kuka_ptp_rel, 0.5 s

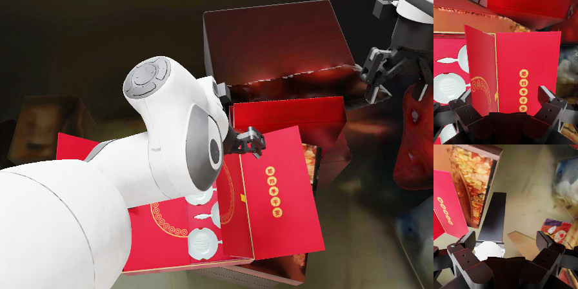R joints -6 0 -4 -115 -3 92 -58, 437 -341 294, -40 2 -92, 5 -100 -5, 85. L joints -8 -12 -27 -150 -45 148 -46, 372 -43 193, 5 -39 -92, 2 -92 39, 85. Camera 83 12 849, 44 -2 -90, -6 -100 0

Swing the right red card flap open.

R: GRIP(85.0)
L: PTP_REL {A1 0.98, A2 10.23, A3 -7.31, A4 10.17, A5 24.29, A6 -0.76, A7 -26.11}
L: GRIP(85.0)
